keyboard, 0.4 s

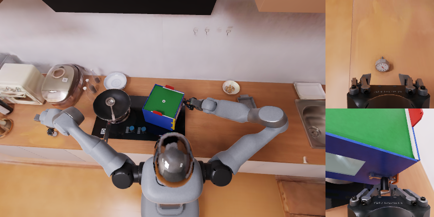R 148 1129 690, -40 73 55, 34 -45 83, 18. L -830 1167 486, -46 88 9, 14 -2 99, 61. Camera 1257, -2 87 49, 100 2 0

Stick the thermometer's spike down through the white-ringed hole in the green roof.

R> x18 L> a7 f3 k1 j1
